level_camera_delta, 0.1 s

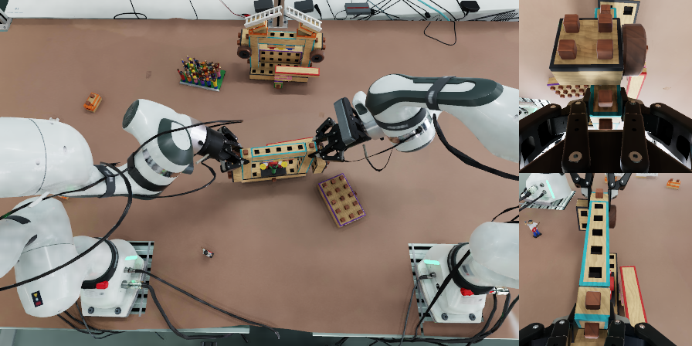R 151 862 369, -74 66 -11, -13 2 99, 32. L -50 846 343, 64 76 3, -13 7 99, 32. Camera 1044, -1 95 33, 100 1 0

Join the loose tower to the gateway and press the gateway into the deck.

R498506502501500497468 L499499501501497498468
